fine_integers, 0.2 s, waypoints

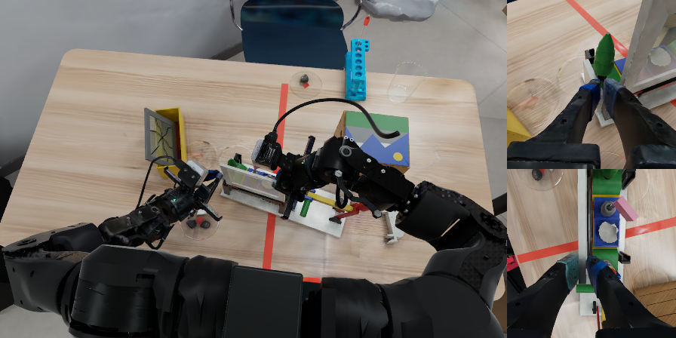R 251 8 185, 10 43 -90, 98 -22 1, 6. L 282 141 106, 75 -52 -41, -57 -82 0, 3. Camera -6 22 863, 38 5 -92, 13 -99 0
25056,800,18497,-21992,-17596,-5169,582,28242,14125,10636,22893,-7188,14773,258

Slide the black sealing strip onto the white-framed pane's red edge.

25088,624,19244,-22164,-17665,-4817,0,28298,14165,10590,22925,-7260,14730,264
